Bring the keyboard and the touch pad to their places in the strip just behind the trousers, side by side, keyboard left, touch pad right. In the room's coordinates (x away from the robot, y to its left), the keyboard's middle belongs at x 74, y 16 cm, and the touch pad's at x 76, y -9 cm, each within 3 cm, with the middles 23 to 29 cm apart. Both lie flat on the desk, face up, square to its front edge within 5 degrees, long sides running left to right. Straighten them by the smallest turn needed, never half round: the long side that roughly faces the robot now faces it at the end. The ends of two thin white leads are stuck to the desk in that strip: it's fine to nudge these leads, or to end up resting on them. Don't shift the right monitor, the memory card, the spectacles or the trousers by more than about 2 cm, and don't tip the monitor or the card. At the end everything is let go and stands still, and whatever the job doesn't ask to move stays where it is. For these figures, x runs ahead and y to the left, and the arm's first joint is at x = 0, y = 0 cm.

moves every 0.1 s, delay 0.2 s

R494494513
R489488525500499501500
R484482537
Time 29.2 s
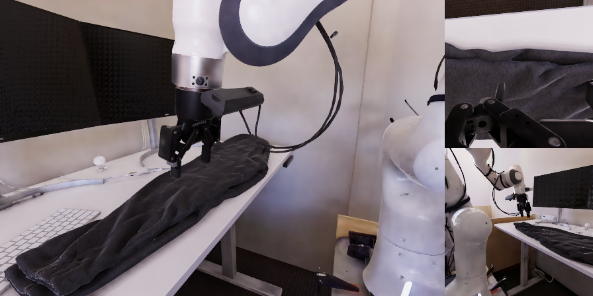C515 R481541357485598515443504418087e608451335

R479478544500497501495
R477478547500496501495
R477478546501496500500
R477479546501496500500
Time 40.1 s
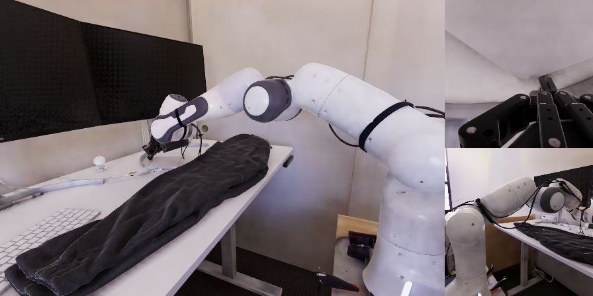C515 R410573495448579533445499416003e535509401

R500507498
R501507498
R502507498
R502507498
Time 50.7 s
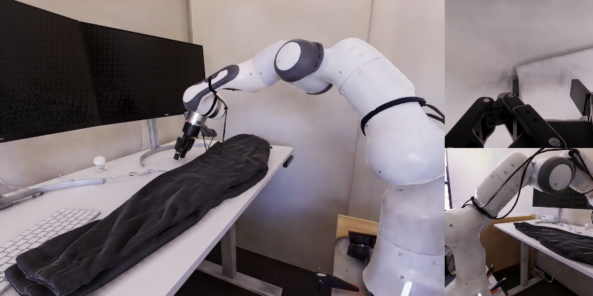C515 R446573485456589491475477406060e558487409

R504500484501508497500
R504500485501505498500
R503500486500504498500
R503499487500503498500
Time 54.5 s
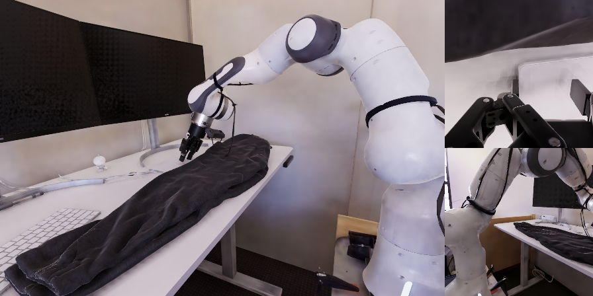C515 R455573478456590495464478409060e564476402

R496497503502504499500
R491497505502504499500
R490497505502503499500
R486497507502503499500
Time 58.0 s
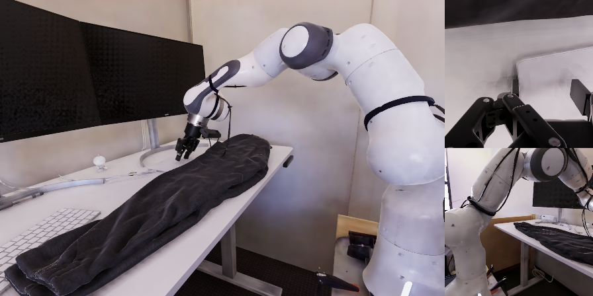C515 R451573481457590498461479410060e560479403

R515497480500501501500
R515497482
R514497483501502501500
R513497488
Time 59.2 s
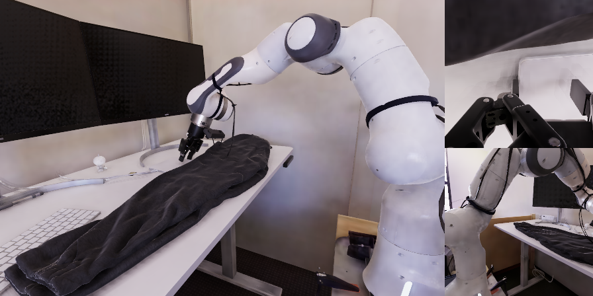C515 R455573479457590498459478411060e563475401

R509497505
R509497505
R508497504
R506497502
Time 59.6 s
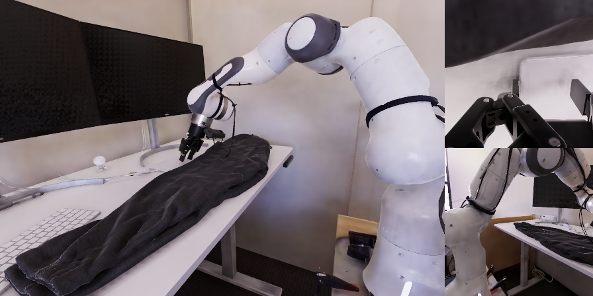C515 R455573479457590498459478411060e563475401

R505497500
R503497499
R503497499
R503497498
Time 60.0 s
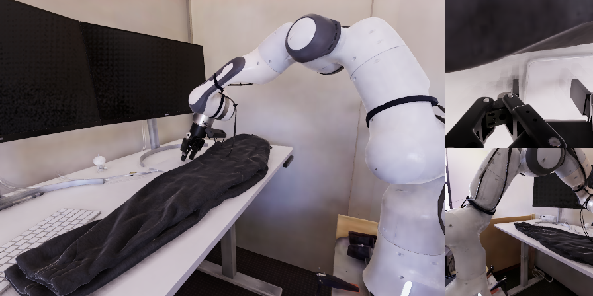C515 R456573480457590498458479412060e563475402

R502497498
R501497499
R499497499
R498497500
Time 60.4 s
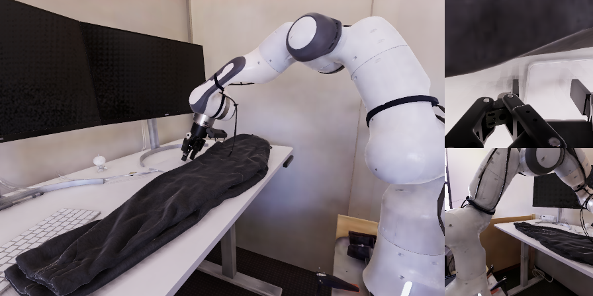C515 R457573480457590498459479411060e564475401

R498497501
R497497502
R497498502
R498499501
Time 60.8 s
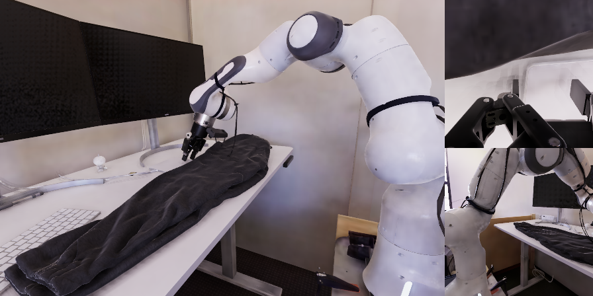C515 R458573480458591498459479411060e564474401

R498500501
R498500500
hold
R492501503500501500500
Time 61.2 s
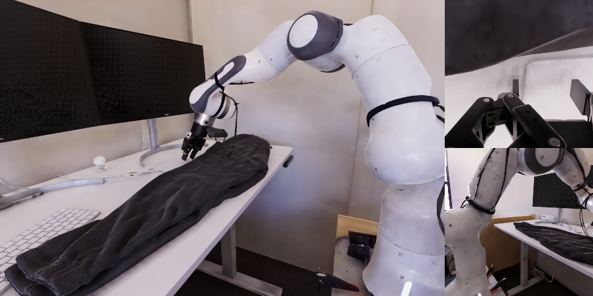C515 R458572480457590499458479411060e564474401

R486501507
R481501510
R477502514499502500500
R475505517499503500500
R475507518499503499500
R481509515499502498500
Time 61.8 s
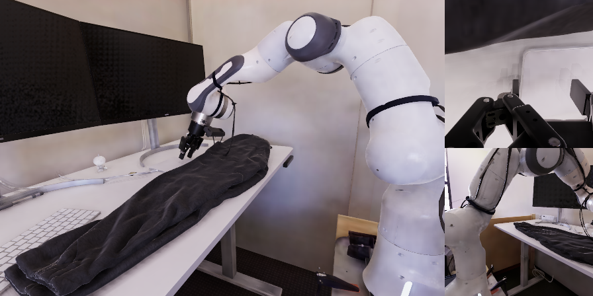C515 R454571481456590500459480411060e562475401

R487509512499502498500
R492509508498501497500
R495508506498501497500
R495507503499501497500
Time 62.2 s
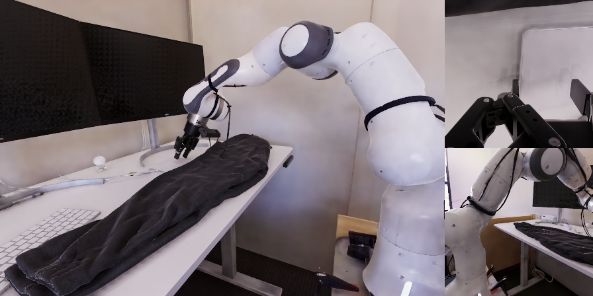C515 R449571483454589501458479412060e559479403

R495506501499501497500
R494505499499501497500
R494505498499501497500
R494505496499501497500
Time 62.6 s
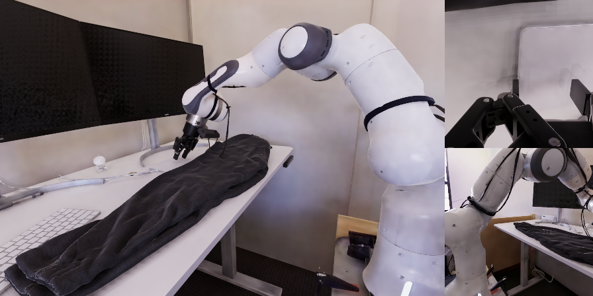C515 R448572482454589500458479412060e559479403

R492505494499501497500
R491505492499501497500
R490505490499501497500
R489505488499501497500
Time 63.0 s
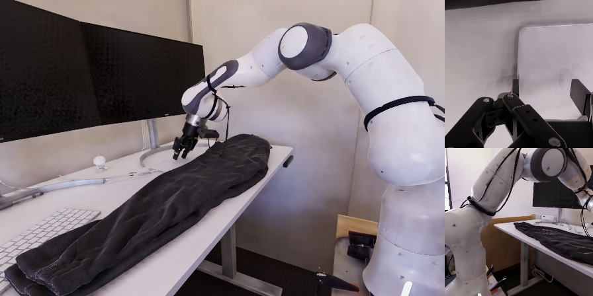C515 R447572482454589500458479412060e559479403

R489505486499501497500
R488504484499501497500
R488504483499501497500
R489504484
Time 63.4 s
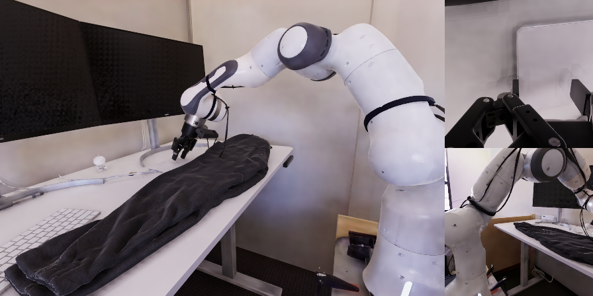C515 R447572481455589501458479412060e558479402

R491504485
R493504487
R493504487
R493504487
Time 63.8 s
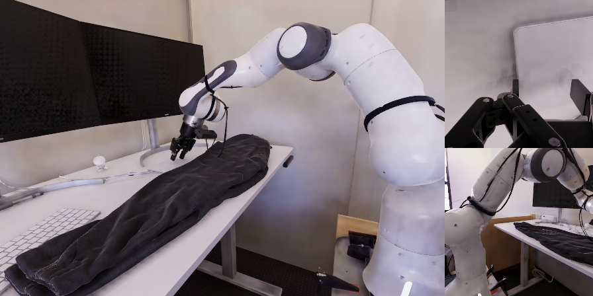C515 R445572480455589501457480412060e558480402

R493504487
R493504487
R494504487
R494505487498499498500
R494506486498498498500
R494507486498496498500
R495508485498495498500
R495509485498494498500
R495510484498493498500
R496511484497492498500
R496512483497492498500
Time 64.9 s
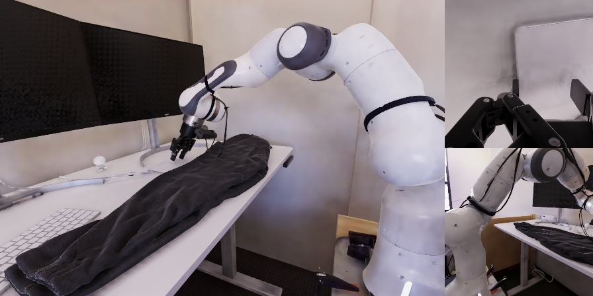C515 R445572480455589501459481411060e558480402

R496512483496494498500
R495511484496495498500
R495511484495496498500
R495511484495496498500
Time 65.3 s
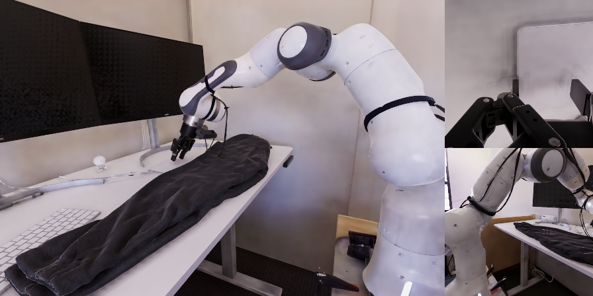C515 R446572480455589500463482409060e558480402

R495511484495497498500
R495511484495497498500
R495511484495497498500
R495511484495497498500
R495512484495497498500
R495514484495497498500
R495515485495497498500
R495516485495497498500
R495517485495497498500
R495518485495497498500
R495518485495497498500
R494517485495497498500
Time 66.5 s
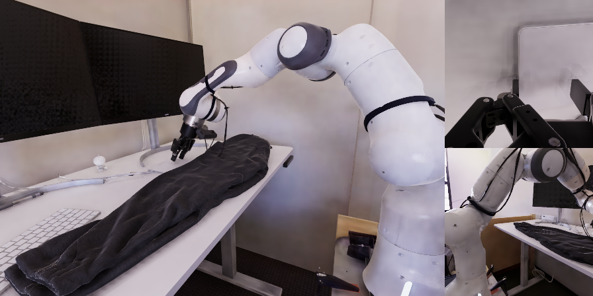C515 R446572480455589500464482408060e558480402

R494515485495497498500
R493514486496497498500
R494514486496497498500
R494514486496498498500
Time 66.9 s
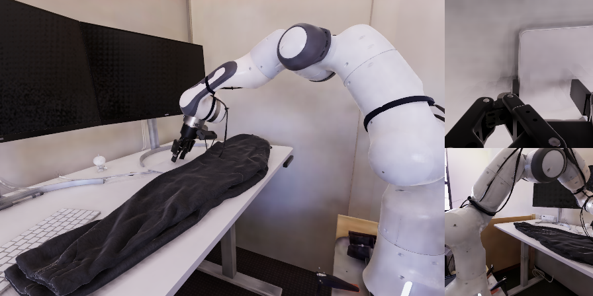C515 R446573480455589500464482408060e558480403

R494514486496498498500
R494514486496498498500
R494511485496498498500
R493507484496498498500
R493504483496498498500
R493501483496498498500
R493497483496498498500
R493493482496498498500
R493488482496498498500
R493482482496498498500
R492476482496498498495
R492471481496498498495
R492468481495499499492
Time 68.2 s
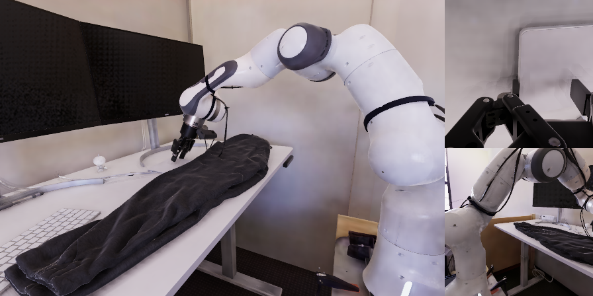C515 R446572479456590499465481408059e558480403

R491468478493499500500
R491468477492499500491
R490470476490499501494
R489471476488500502489
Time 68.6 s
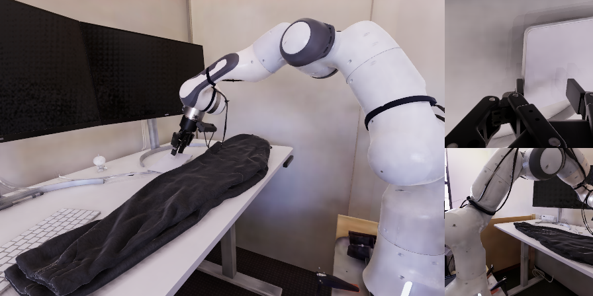C515 R446564479456590498466481408051e559478401

R488472474486500502493
R488472474485500503488
R487473472483500504493
R488482475486500503494
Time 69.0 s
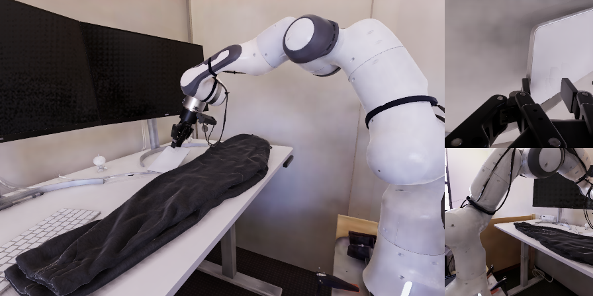C515 R446556478454589493466475409039e561476401

R490491476488499501500
R491498480491499500500
R492502482493500499500
R492504483493500499500
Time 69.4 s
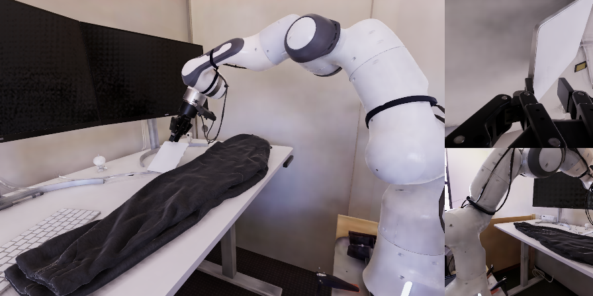C515 R445550476451586486467468411032e562476402

R493505483493500499500
R493505483493500499500
R493505483493500499500
R493503483486500503500
R492500483479500506500
R492499483473500509500
R491500486471499510500
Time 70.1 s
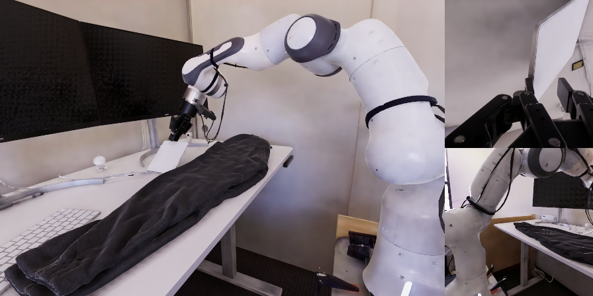C515 R445548475450585484467464413032e562477402

R490501487470498511494
R489501487470498512494
R487500486470498512495
R486499483470498512500
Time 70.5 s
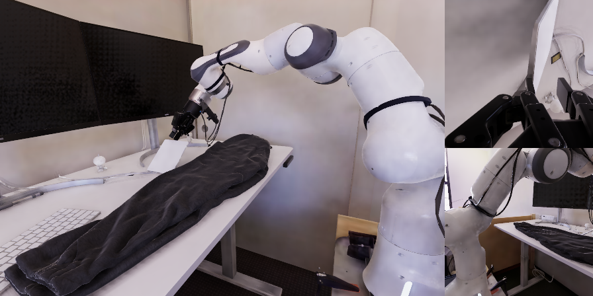C515 R445546474442574466470442424029e564482408

R486499482470498511500
R487499481470498511500
R488500481470498510500
R489501481470498510500
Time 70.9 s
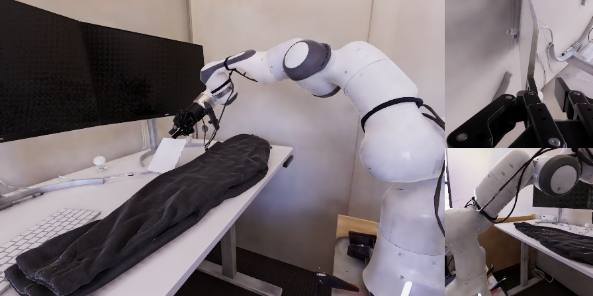C515 R444542473433556450478422442026e566490415

R491506483477498506500
R493511486485497502500
R495515487491497499500
R496516488494497497500
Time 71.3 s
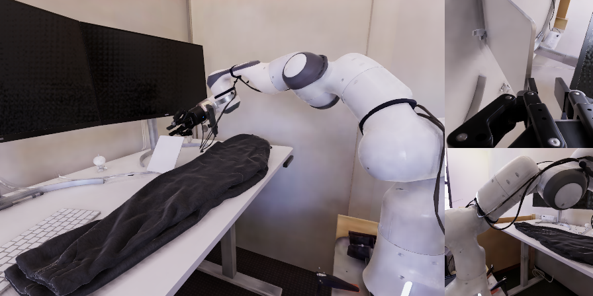C515 R442538471428535440488409461026e567497419

R496517488496497497500
R498518489496497497500
R498519490496497496500
R499520491496497496500
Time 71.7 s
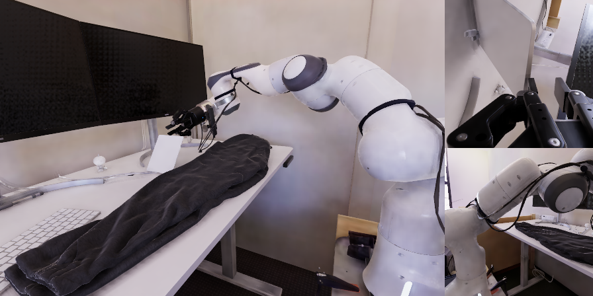C515 R441537471427532439489407464026e567498420

R499520491497497496500
R499520492497497496500
R499520492497497496500
R500526496500497495500
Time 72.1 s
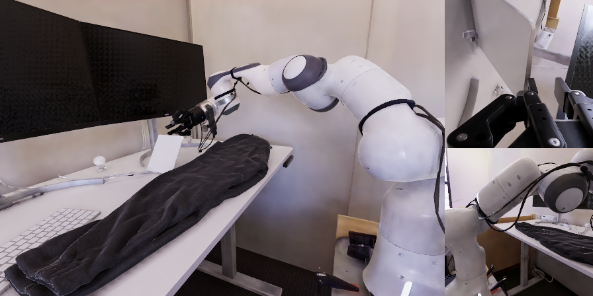C515 R441537470427531439490407465026e567498420

R502532500503498494500
R504538505506497493500
R506544508509497491500
R506549510511496490500
R505552510512496490500
R504553508514495489500
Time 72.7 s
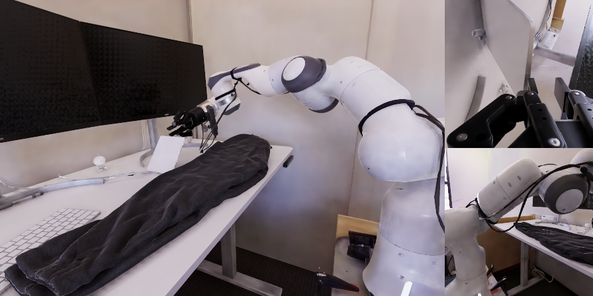C515 R443540473428535440488409461026e566499420

R502554506515495488500
R500553503517495487500
R498550499518495487500
R496546495519495487505
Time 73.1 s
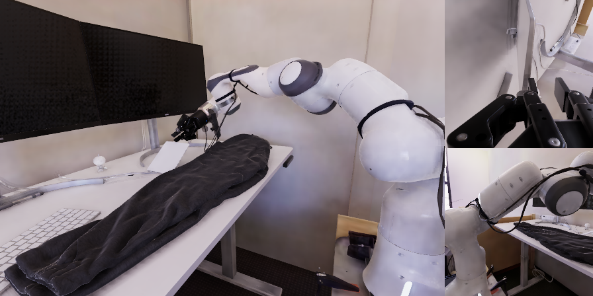C515 R446548478432548445482416449026e564501420

R497540491518496487500
R501529499516498489500
R511519507517500490500
R517513511517501490500
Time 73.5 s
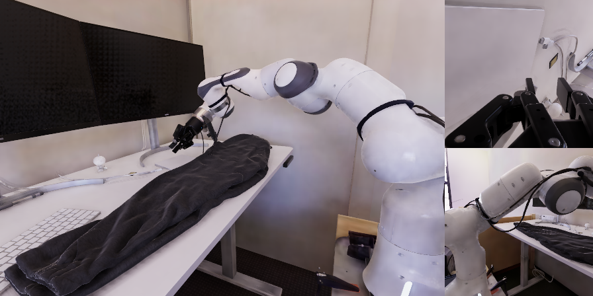C515 R442560476438561450478426436031e561501418

R518513512517501490500
R517511509514501491500
R515511506516501491509
R514512506518501491509
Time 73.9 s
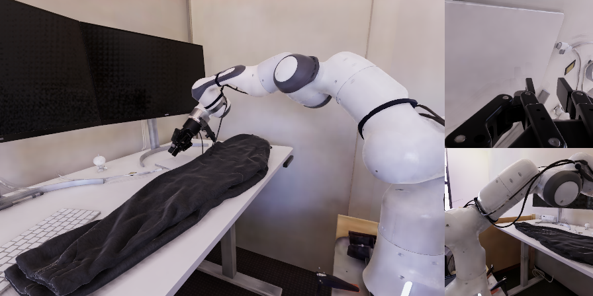C515 R442564476442570458475436427031e560496415

R513512505518501490507
R514509505514501491500
R515505506510501493500
R515503508507502495500
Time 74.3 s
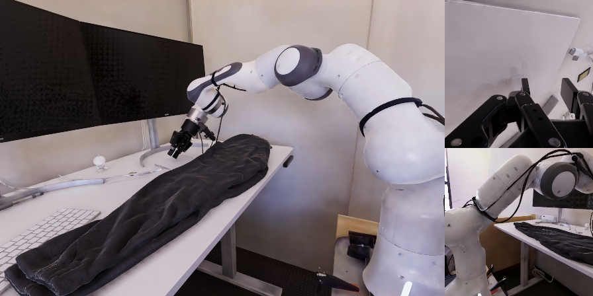C515 R441567476445577467472447420040e559491412

R515502510505502496500
R514502510504502496500
R513501509504501497500
R510500507503501497500
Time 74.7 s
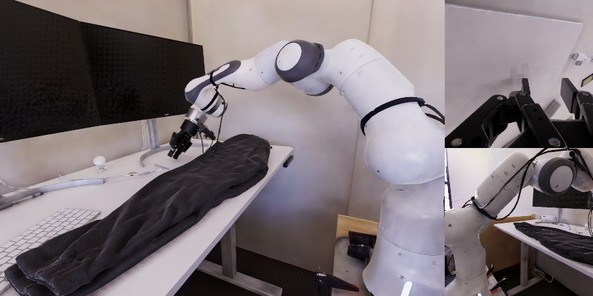C515 R442567475447580471471451418040e559488410

R506499504502501498500
R502500501
R500500500
hold
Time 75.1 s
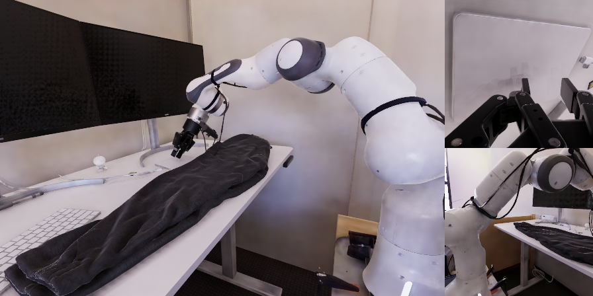C515 R445567477449582474469454417040e560487410

hold
hold
hold
hold
hold
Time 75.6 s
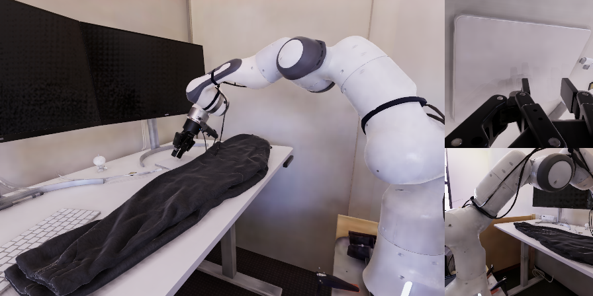C515 R445568477449582474469454417040e560486409

hold
hold
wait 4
R504502507502504494511
R508504514504508488511
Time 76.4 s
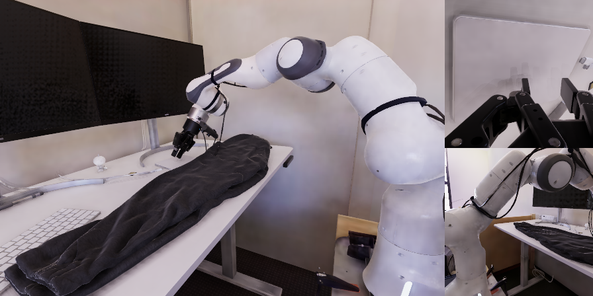C515 R445568477449582474468454417040e560486409

R512504519505512483521
R513503520506513481512
R515502520505514480523
R517503519505514480515
